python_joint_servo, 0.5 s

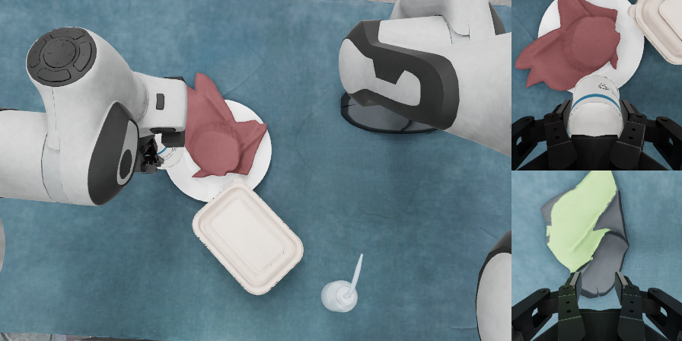R joints -2 12 2 -133 -6 144 51, 515 -254 109, -2 -5 -100, -100 2 2, 40. L joints -7 -8 -8 -157 -11 153 39, 399 141 131, 6 -8 -99, -100 -2 -6, 56. Camera 152 -24 889, 25 0 -97, 2 -100 0
right.servo_j([-0.034, 0.207, 0.040, -2.328, -0.100, 2.511, 0.887])
right.gripper.move(0.040)
left.servo_j([-0.122, -0.142, -0.139, -2.740, -0.192, 2.675, 0.674])
left.gripper.move(0.056)

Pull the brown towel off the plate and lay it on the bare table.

right.servo_j([0.100, 0.196, 0.055, -2.330, -0.173, 2.442, 1.259])
left.servo_j([-0.047, -0.188, -0.074, -2.777, -0.124, 2.629, 0.753])
